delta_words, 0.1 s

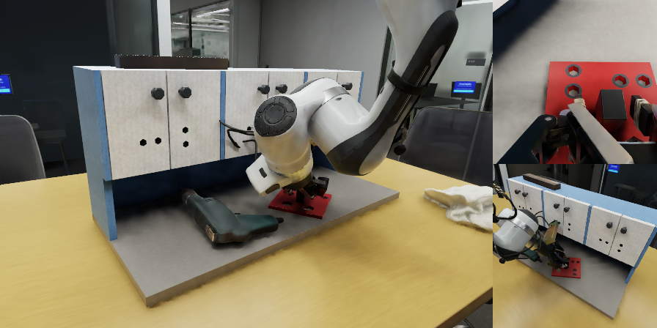R 145 309 727, 30 66 69, 92 -1 -39, 51. Camera 360, 1 31 95, 100 -3 0

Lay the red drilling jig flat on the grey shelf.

R right 1 up 35 near 16 tipaway 0 open 1
